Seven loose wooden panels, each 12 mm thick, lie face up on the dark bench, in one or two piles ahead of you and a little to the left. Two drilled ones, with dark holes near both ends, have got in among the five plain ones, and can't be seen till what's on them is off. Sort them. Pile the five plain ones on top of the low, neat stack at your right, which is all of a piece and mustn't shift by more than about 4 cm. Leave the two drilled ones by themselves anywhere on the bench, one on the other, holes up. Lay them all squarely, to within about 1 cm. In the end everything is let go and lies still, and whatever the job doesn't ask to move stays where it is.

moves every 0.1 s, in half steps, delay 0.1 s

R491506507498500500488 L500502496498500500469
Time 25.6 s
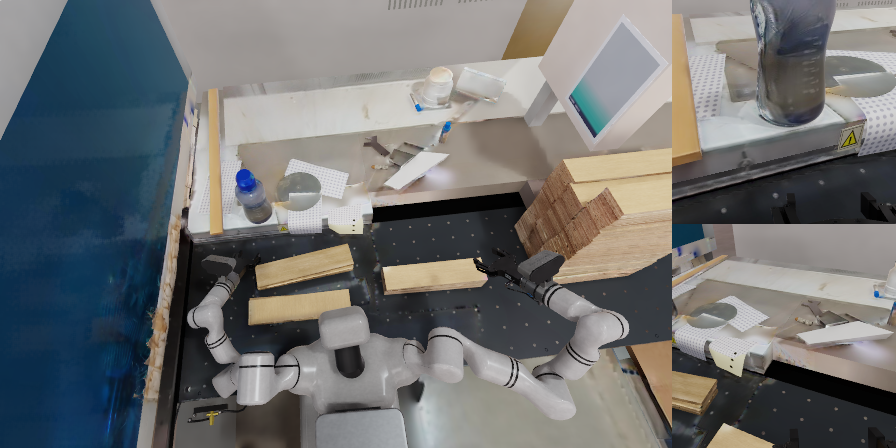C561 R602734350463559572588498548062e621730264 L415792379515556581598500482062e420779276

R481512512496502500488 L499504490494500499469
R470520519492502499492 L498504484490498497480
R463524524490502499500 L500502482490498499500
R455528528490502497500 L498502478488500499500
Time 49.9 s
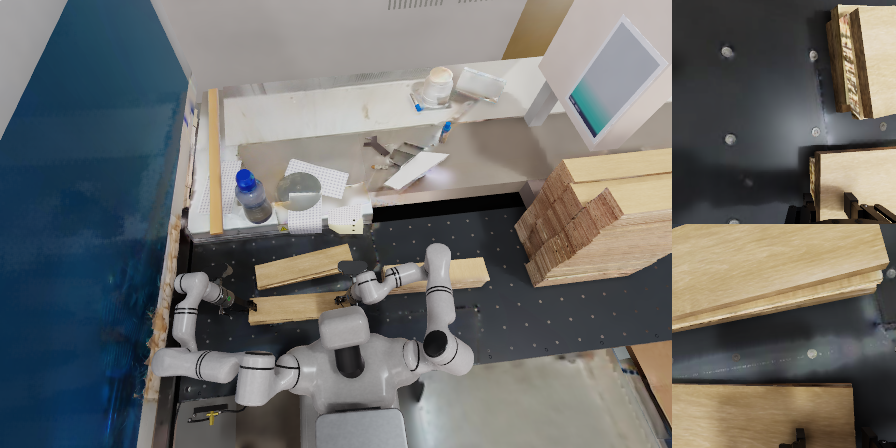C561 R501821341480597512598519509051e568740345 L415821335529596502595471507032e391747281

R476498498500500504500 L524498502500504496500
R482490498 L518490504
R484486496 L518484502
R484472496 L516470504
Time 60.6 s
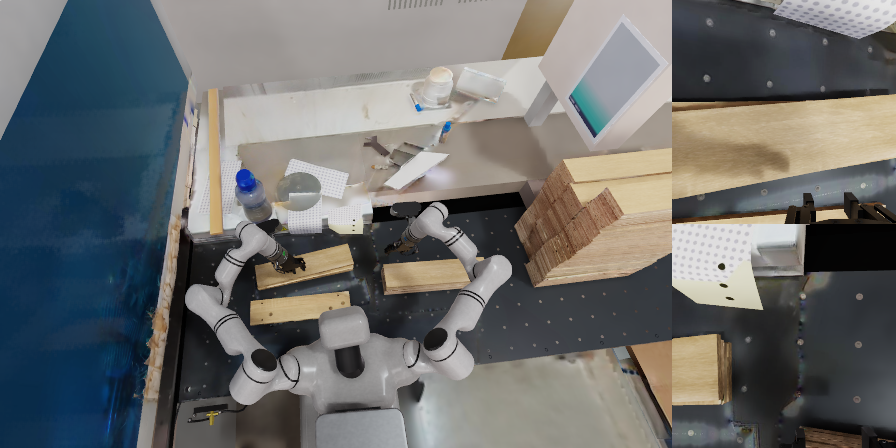C561 R545796380479597510596519520051e597730335 L459796364528596505594471516032e408736319

R429520511500496500500 L433518503500494500500
R427522511 L433520505500494500500
R427524511500496502500 L433524505
R427524509 L433524505500494498500
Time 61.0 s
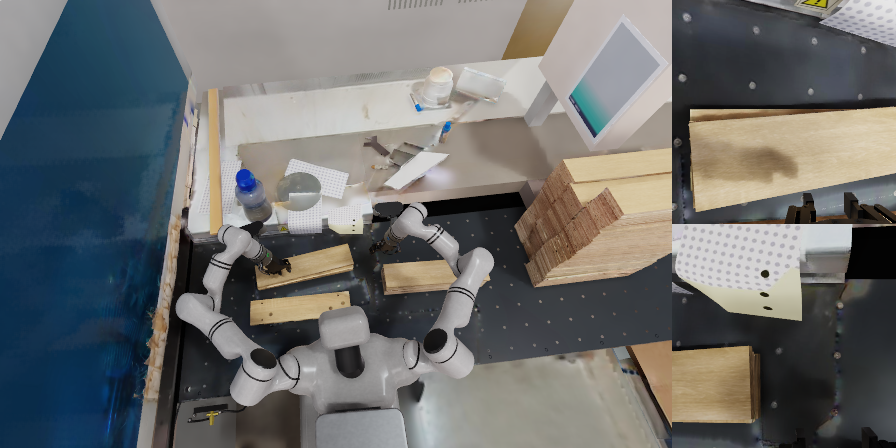C561 R532800383479597510596519521051e587732341 L446800364528596506594471518032e403736314

R429524509500496500500 L433522505500494498500
R429522509 L433522503
R433522509500496500500 L439520504500494500500
R441520506 L447518505500494500500
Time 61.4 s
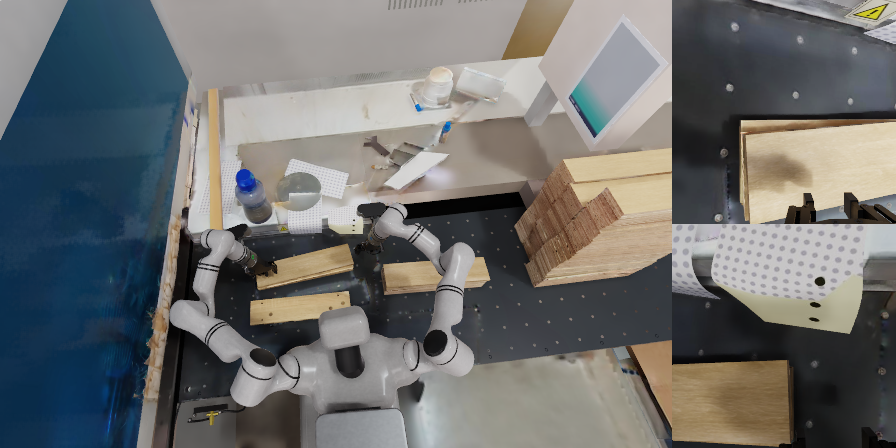C561 R519805385479597509595519523051e577734344 L433805365528596506594471520032e400737310

R457514504 L463512504
R466512502500496502500 L472510503
R471512505 L474508503
R474510503 L476508504
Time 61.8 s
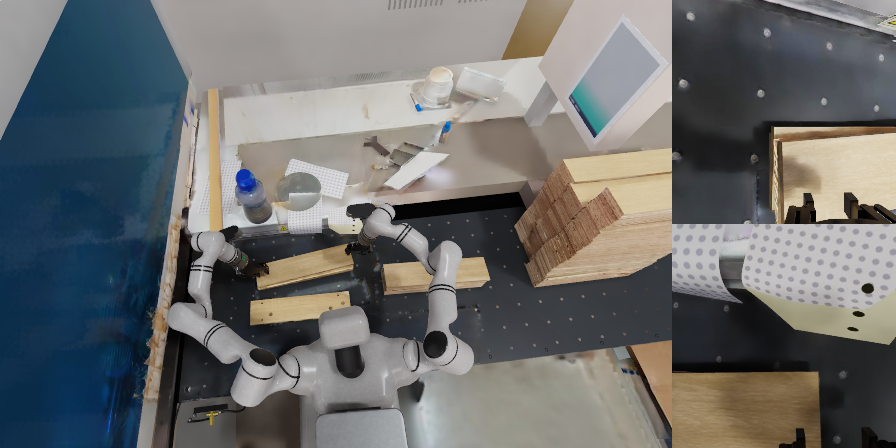C561 R511808386478597509595519525051e569735346 L425808365528596507593471521032e399737308

R478508502 L481506504
R482506500 L486506503500496500500
R484506500 L486504503
R484506502 L488504503
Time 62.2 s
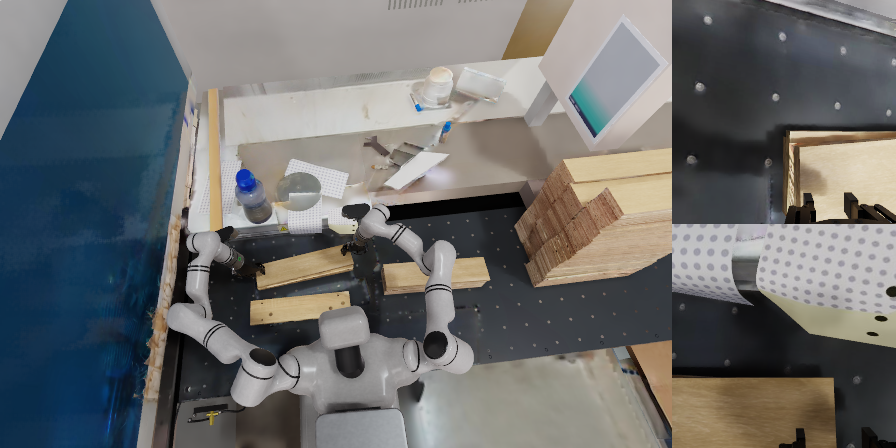C561 R507809387478597508595519525051e566735346 L422809366528596507593471522032e398737308

R486506503 L488506503
R486506503 L488506503
R490506501 L492504501
R494504499 L496502502
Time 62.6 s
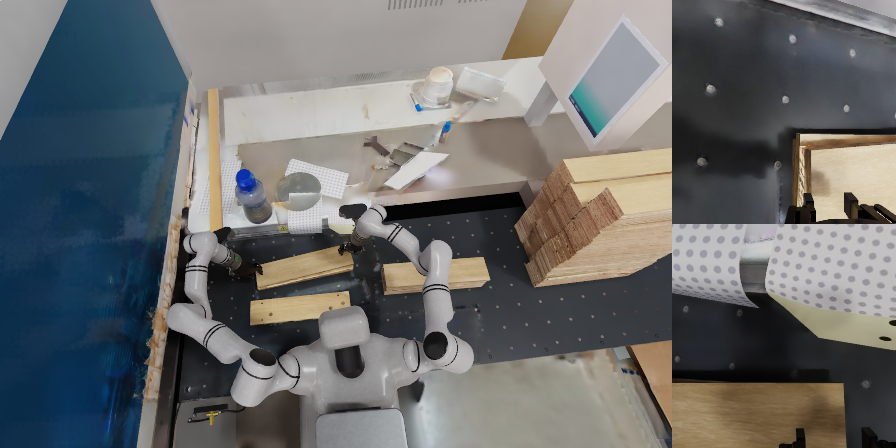C561 R505810387478597508595519525051e563735346 L419810366528596507593471523032e398737308

hold
hold
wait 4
R498510500 L502510500
R498520500500498500500 L502520500
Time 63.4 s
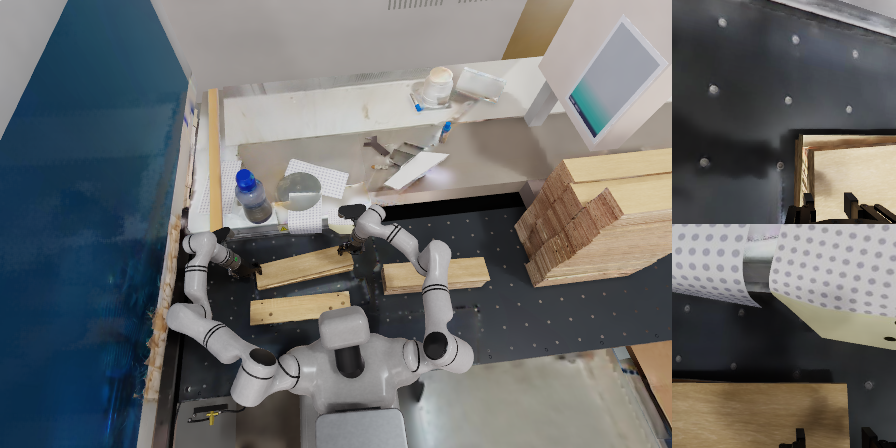C561 R504811387478597509595519525051e563736346 L419810366528596507593471523032e398737308

R498522498 L500524496
R500520498 L500522496
R490512497 L510514499
R483506494 L522506502
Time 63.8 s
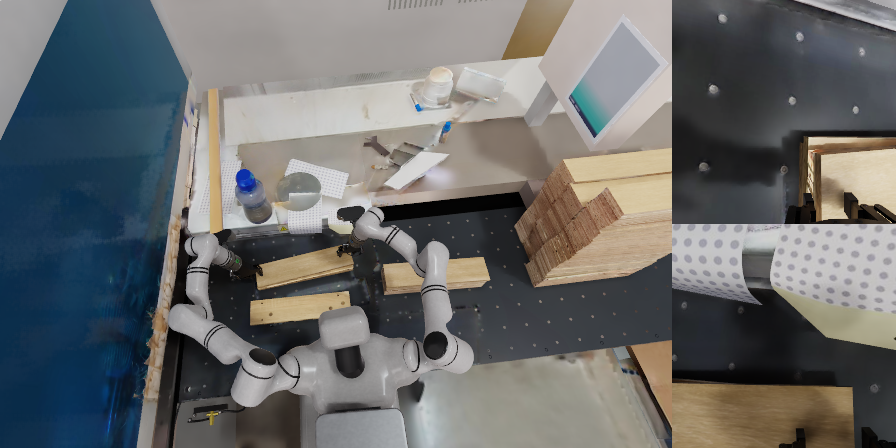C561 R503814387478597508595519526051e562737346 L419814366528596507593471523032e399739308

R477500494 L526500505500500496500
R477498494500500504500 L525498507
R483492494 L517492506
R484484494 L518486504
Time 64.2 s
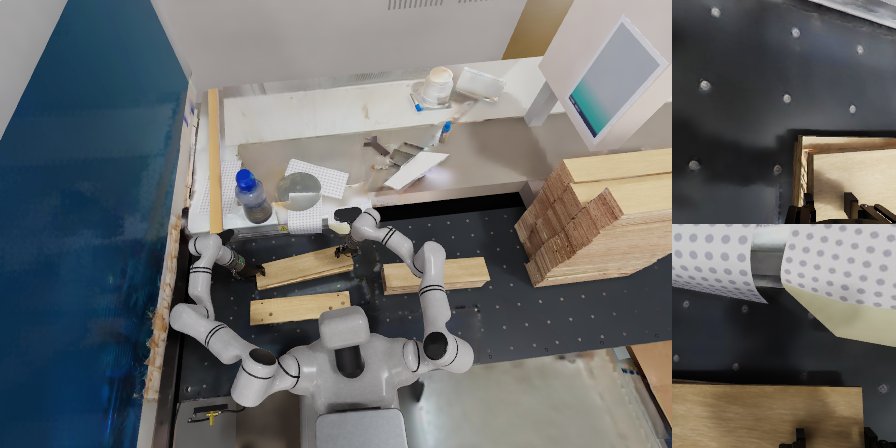C561 R502815387479597509595518526051e560737346 L421815366528596507593472524032e399740308

R484470494 L518470504503502494500
R484458496 L516458506503502494500
R482470498 L513470507
R482484498 L515486508
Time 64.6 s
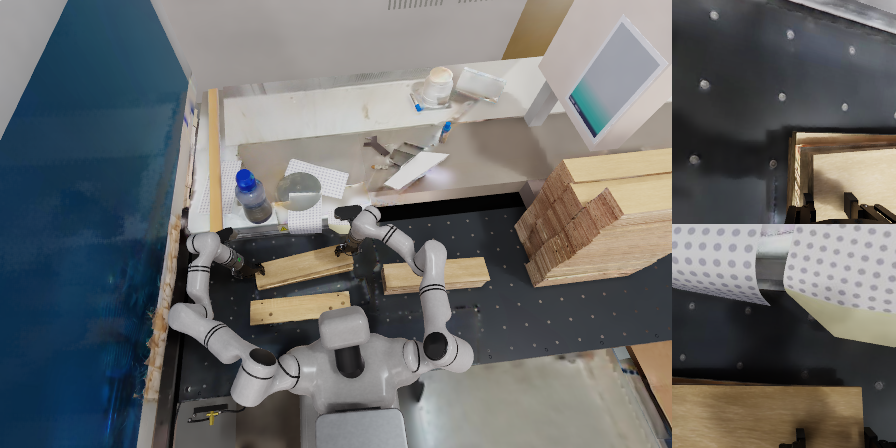C561 R502811387479597509595518526051e560735346 L421810366528596507593471524032e399738308

R484492494 L516492506
R484492494 L516492506
R484492494 L516494506
R484494494 L516494506
